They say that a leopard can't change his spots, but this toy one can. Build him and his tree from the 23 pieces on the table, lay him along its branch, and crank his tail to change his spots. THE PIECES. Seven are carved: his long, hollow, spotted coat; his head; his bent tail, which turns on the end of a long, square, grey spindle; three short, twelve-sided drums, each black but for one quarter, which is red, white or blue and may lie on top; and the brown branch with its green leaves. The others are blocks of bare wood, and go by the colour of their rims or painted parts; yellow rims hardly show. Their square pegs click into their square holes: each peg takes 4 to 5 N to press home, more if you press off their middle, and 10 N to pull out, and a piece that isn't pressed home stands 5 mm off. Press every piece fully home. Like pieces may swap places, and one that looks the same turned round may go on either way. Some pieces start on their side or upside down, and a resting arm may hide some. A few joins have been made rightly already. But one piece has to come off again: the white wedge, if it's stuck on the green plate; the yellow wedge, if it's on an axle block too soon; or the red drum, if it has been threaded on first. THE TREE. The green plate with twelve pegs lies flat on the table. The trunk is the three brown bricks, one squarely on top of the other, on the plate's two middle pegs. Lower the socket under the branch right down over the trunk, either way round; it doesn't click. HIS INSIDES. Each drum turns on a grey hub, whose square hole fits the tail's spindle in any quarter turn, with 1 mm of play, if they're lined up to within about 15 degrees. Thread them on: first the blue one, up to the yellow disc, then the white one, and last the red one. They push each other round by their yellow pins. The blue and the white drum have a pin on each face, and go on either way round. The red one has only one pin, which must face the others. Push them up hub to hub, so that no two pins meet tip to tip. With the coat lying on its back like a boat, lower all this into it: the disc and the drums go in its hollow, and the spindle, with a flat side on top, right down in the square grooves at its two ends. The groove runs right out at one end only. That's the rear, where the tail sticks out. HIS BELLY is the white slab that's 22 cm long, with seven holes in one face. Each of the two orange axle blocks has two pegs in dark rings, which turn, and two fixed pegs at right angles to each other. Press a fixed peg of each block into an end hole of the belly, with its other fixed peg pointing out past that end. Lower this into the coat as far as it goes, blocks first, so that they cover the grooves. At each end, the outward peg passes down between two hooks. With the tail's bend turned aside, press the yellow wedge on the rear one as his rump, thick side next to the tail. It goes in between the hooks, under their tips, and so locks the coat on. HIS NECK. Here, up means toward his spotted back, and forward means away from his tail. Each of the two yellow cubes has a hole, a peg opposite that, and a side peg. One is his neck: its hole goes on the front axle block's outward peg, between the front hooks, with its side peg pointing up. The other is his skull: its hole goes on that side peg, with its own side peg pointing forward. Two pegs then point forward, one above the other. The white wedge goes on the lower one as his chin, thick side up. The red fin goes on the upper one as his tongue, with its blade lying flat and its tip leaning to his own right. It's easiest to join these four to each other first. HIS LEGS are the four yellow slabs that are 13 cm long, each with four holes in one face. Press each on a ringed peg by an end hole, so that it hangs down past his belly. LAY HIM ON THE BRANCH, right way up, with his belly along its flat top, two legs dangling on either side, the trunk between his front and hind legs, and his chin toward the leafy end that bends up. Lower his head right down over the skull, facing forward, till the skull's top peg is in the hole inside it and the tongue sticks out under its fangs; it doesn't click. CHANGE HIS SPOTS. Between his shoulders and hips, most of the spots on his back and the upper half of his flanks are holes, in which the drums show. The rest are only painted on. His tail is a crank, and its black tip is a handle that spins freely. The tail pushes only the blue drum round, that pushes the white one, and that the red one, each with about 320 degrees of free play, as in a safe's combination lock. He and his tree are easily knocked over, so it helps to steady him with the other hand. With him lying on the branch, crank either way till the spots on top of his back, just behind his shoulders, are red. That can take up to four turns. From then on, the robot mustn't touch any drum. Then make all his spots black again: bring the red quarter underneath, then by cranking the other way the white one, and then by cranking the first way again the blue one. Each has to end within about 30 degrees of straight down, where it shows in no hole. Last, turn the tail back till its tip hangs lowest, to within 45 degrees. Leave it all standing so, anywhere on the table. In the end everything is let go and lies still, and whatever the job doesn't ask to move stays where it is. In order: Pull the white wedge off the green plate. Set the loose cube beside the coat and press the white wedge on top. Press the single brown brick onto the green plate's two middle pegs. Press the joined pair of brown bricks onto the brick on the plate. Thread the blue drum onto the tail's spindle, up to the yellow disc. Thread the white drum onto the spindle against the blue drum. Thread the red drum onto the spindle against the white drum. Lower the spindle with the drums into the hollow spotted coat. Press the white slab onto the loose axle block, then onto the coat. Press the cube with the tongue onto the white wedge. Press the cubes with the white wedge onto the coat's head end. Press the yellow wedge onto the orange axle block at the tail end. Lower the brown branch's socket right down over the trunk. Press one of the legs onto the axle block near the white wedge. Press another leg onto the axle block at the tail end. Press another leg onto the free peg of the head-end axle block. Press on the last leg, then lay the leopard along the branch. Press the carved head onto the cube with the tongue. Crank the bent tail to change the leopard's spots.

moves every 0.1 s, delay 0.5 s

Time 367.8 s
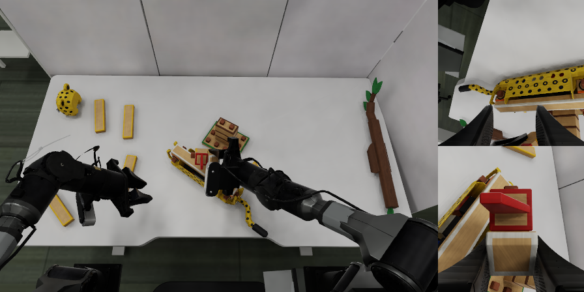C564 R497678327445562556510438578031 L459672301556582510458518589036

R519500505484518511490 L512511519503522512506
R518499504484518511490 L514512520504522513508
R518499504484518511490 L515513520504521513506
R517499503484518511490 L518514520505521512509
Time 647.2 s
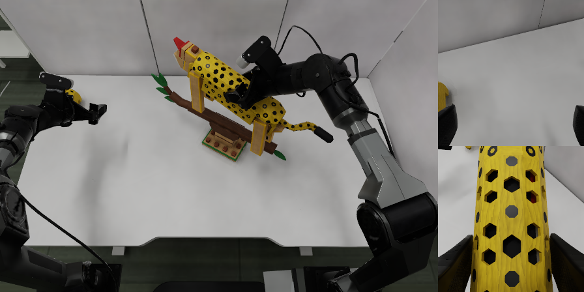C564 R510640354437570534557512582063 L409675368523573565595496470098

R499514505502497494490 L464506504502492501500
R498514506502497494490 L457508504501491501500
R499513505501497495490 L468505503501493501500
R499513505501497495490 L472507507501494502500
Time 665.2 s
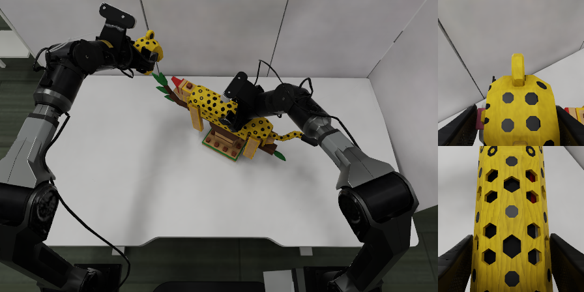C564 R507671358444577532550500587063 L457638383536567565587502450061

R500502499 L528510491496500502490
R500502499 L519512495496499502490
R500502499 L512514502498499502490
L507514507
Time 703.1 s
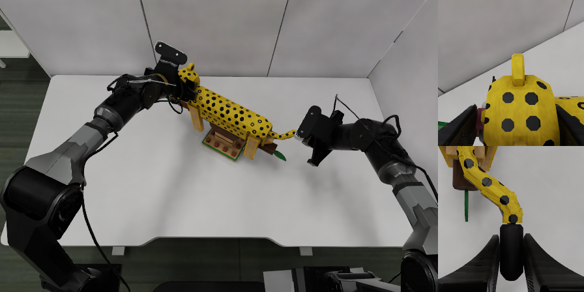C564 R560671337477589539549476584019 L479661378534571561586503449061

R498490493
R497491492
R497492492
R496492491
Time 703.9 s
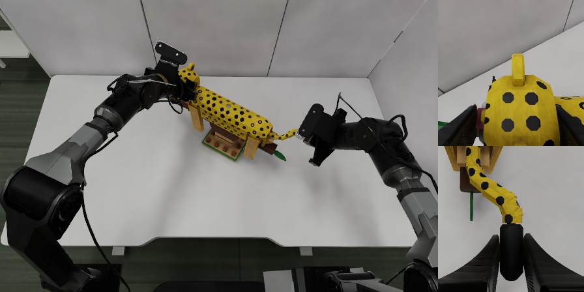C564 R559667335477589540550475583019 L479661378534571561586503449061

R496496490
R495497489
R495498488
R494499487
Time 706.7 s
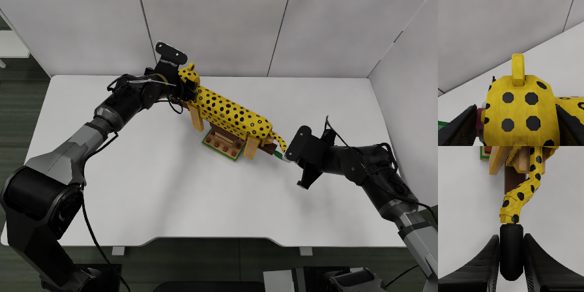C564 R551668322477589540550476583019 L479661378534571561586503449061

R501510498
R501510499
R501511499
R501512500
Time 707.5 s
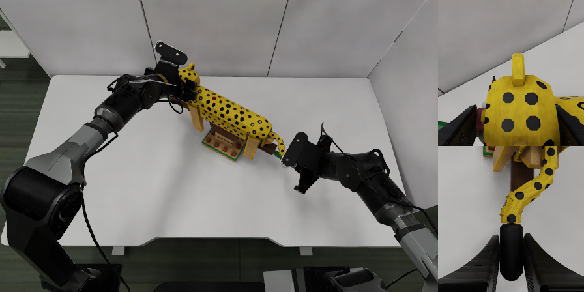C564 R550672321477589540550475583019 L480661378534571561586503449061

R501509500
R501506500
R501505499
R501505499
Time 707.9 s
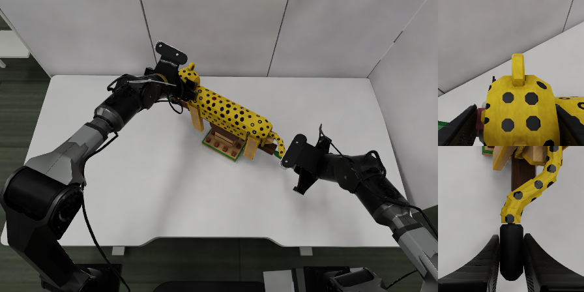C564 R550674321477588541549474583019 L480661378534571561586503449061

R501505499
R501505499
R501505499
R501505499
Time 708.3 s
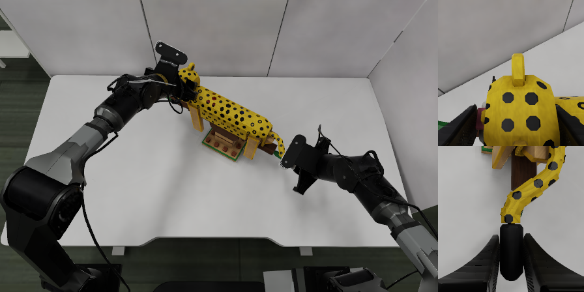C564 R551675322477588541549474583019 L480661378534571561586503449061

R501504499
R500503499
R500502499
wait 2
R502505500
R503508501500500501500
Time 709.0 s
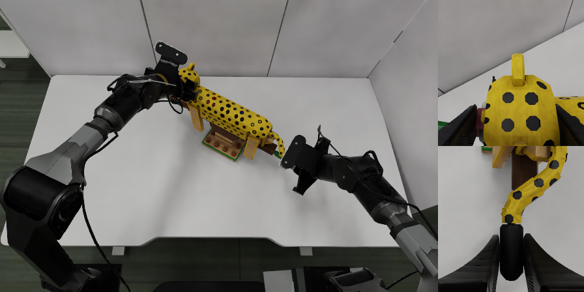C564 R551676322477588541549475583019 L480661378534571561586503449061

R504511504
R506512507
R508512511
R509511513
R511508516
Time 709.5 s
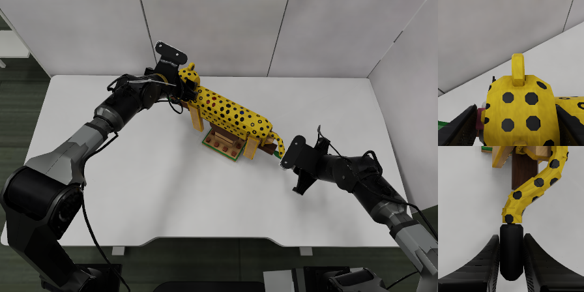C564 R551677322477588541549475583019 L480661378534571561586503449061

R512504518
R512498519
R512494519
R511489517
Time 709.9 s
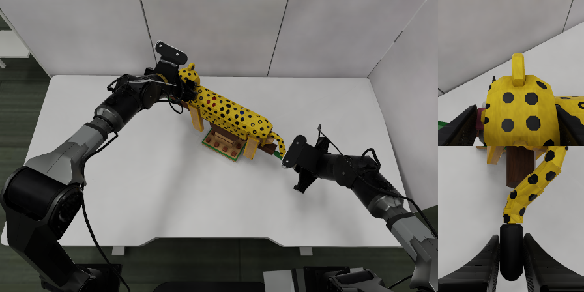C564 R552680324476588541549475583019 L480661378534571561586503449061

R510486515
R509482513
R508478511
R505476507
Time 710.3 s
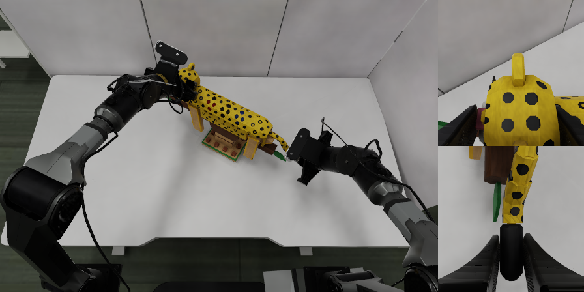C564 R556682331476588541549475583019 L480661378534571561586503449061

R504475505
R502477501
R500477499
R499479497
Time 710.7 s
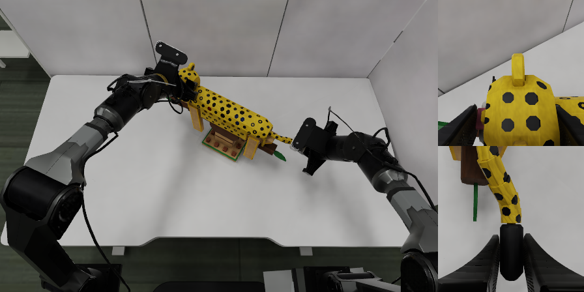C564 R559679335476588540549476584019 L480661378534571561586503449061

R499480496
R499485496
R499488497
R499490498
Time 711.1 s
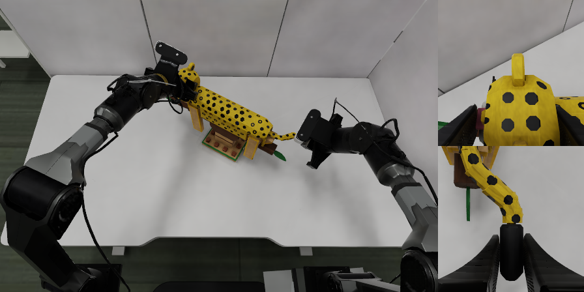C564 R560674337475589539550477584019 L480661378534571561586503449061

R499490498
R499490498
R499491498
R499491498
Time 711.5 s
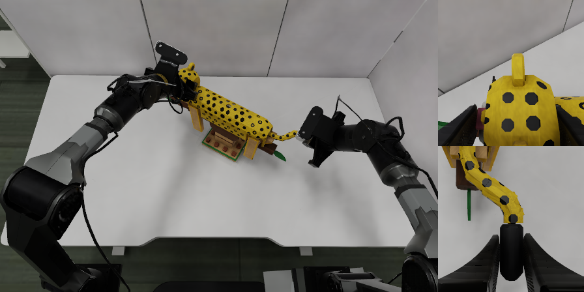C564 R560671336476589539550477583019 L480661378534571561586503449061

R499491498
R499491498
R499491498
R500492498
R500495499
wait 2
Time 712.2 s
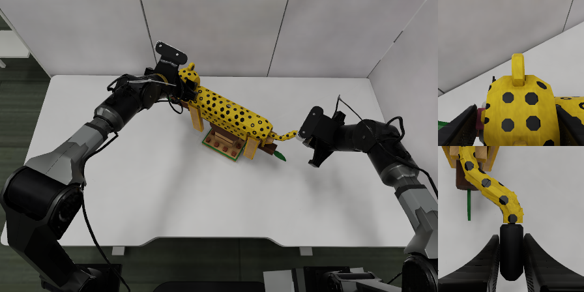C564 R560671336476589539550477583019 L480661378534571561586503449061

hold
R501503501
R501506503
R501512504
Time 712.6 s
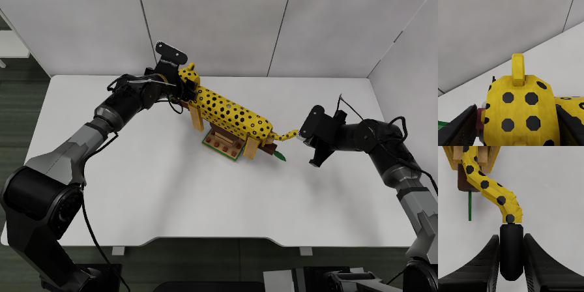C564 R560669336476588540550476583019 L480661378534571561586503449061

R502518504
R500525502
R499530500
R495531494
R492531488
R489526483
R487520480
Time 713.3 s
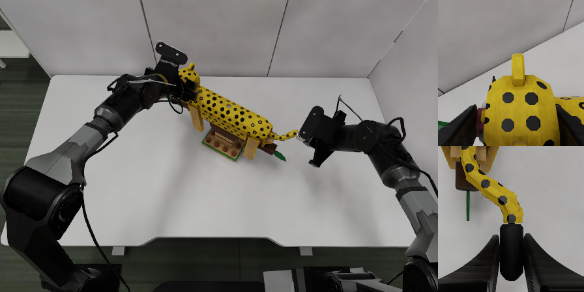C564 R560670336476588541550475583019 L480661378534571561586503449061

R485511477
R485504477
R486496478
R487491480
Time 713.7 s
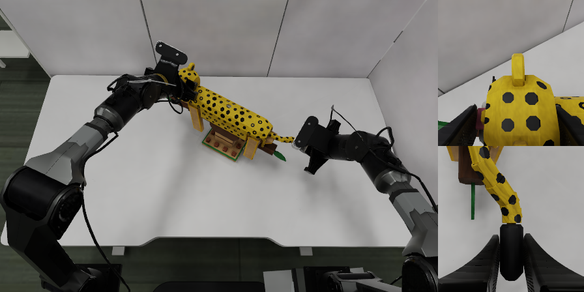C564 R559679334476588541550475583019 L480661378534571561586503449061

R489485483
R491481485
R495476491
R498474496
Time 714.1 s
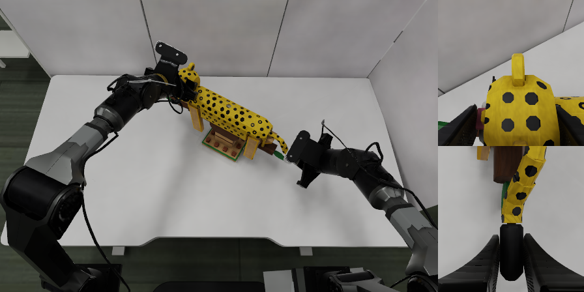C564 R554681326476588540550476583019 L480661378534571561586503449061

R502474502
R505475507
R508478514
R511481519
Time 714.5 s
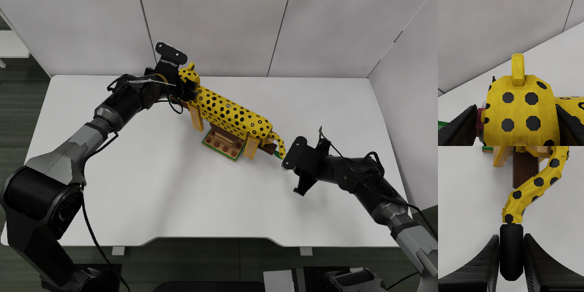C564 R551676321476588541550475583019 L480661378534571561586503449061

R513490523
R513497525
R514505525
R514510525
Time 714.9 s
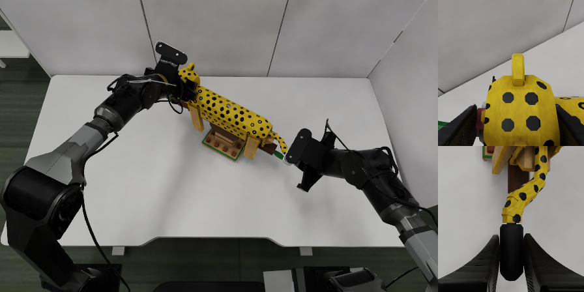C564 R551667322476588540550475583019 L479661378534571561586503449061

R512517523
R511522522
R508527517
R505531512
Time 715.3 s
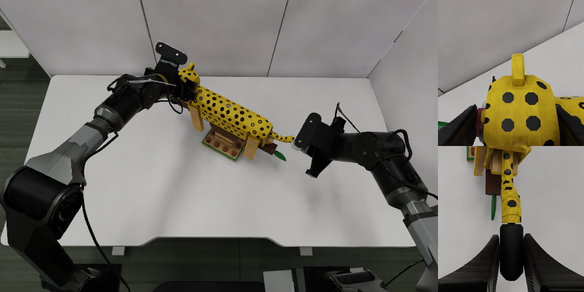C564 R555662328477588541549474583019 L479661378534571561586503449061

R501534505
R498536500
R494533493
R490531488
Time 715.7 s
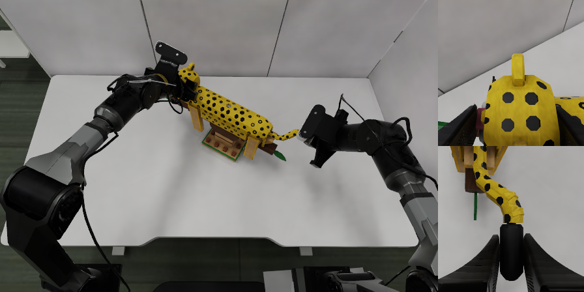C564 R559666335476588541549475583019 L479661378534571561586503449061

R488525482
R486518479
R485509477
R485503477
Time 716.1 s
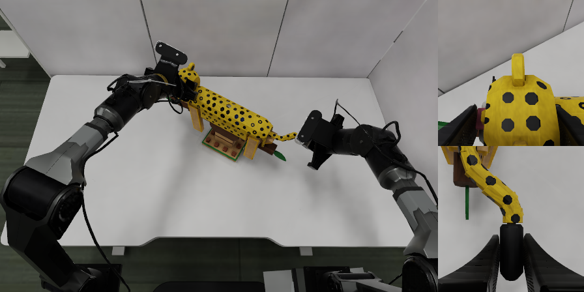C564 R560673336477588541549474583019 L480661378534571561586503449061

R486494479
R487489480
R489484483
R491480485
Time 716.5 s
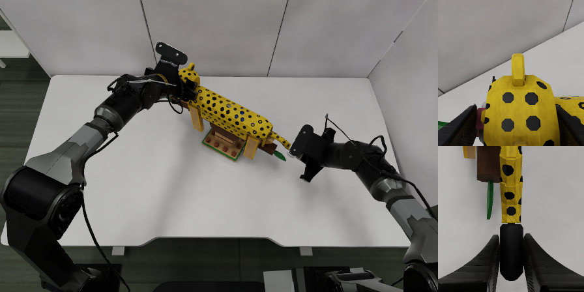C564 R557681330476588540550476583019 L480661378534571561586503449061

R496477492
R499474497
R502474504
R505475509
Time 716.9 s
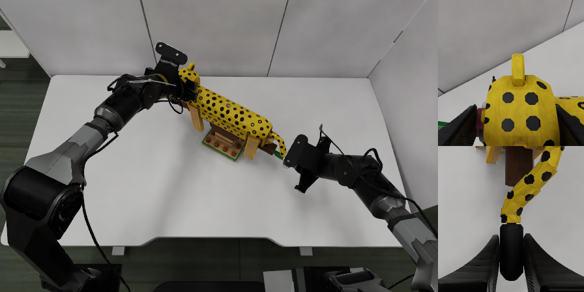C564 R552679323476588541550475583019 L480661378534571561586503449061

R509479515
R512483520
R513491524
R513498525
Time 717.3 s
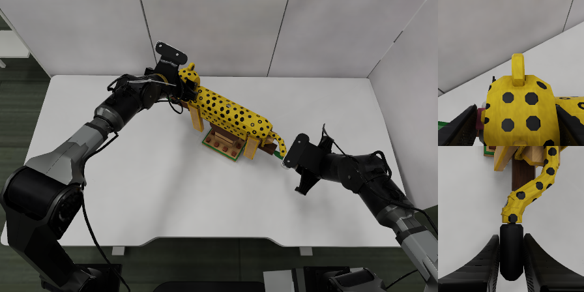C564 R550671321476588540550476583019 L480661378534571561586503449061

R513506525
R513511525
R512518523
R511523522
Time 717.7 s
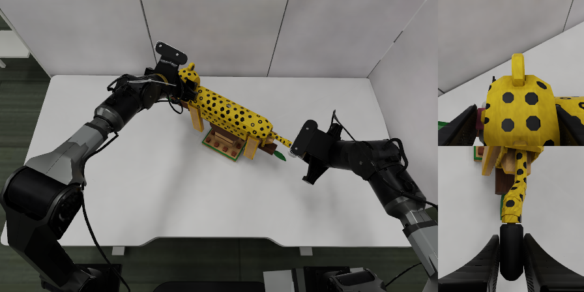C564 R553663325477588541549474583019 L480661378534571561586503449061

R508528517
R504531511
R501526506
R499524502
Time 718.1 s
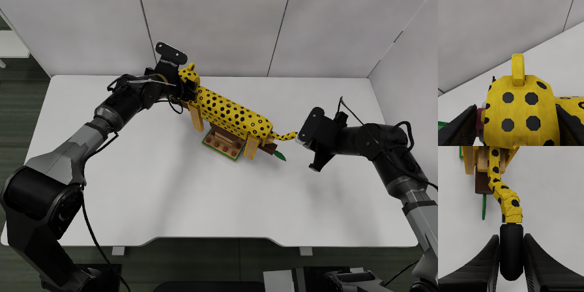C564 R558663332476588540549475583019 L480661378534571561586503449061

R497522499
R497521498
R496519497
R496517496
